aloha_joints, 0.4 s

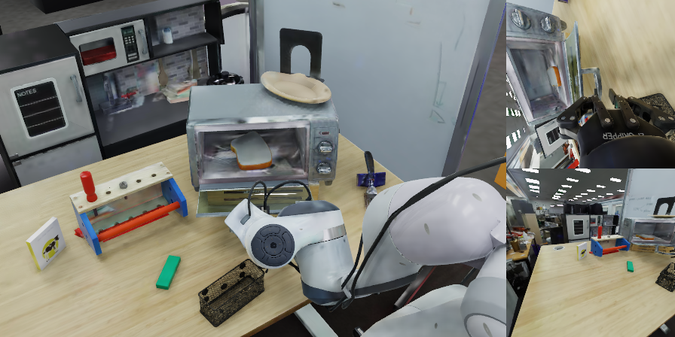R joints -11 -36 17 -168 -65 158 11, 420 -11 88, 57 -44 -69, -53 44 -72, 32. Camera -163 508 915, 59 -50 -63, -65 -76 0
[-0.184, -0.631, 0.294, -2.941, -1.135, 2.756, 0.189, 0.36]

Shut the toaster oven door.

[-0.244, -0.508, 0.313, -2.864, -1.294, 2.780, 0.291, 0.36]
